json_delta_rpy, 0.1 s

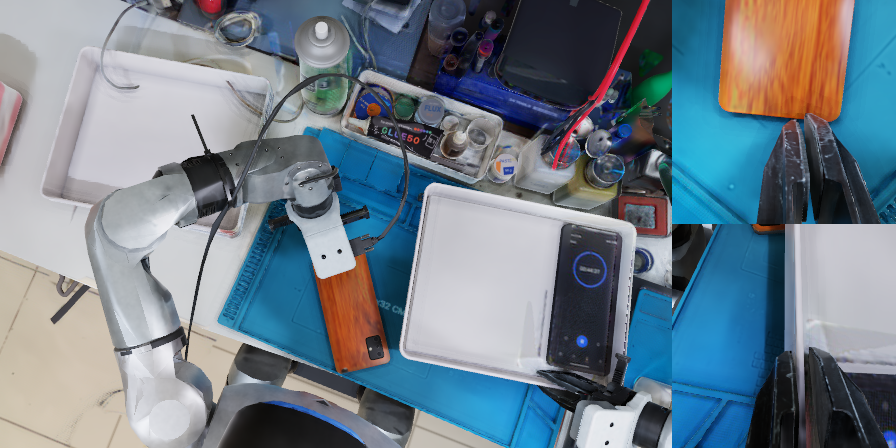R 166 -246 92, 7 77 -63, 95 15 29, 7. L 231 59 28, -36 -28 -89, -63 77 1, 0. Camera 154 18 765, 15 6 -99, 35 -94 0

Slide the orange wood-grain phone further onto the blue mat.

{"right": {"grip": 0.00}, "left": {"position": {"x": -1.6, "y": -1.9, "z": 2.5}, "rotation": {"roll": -0.1, "pitch": -0.1, "yaw": -0.3}, "grip": 0.26}}
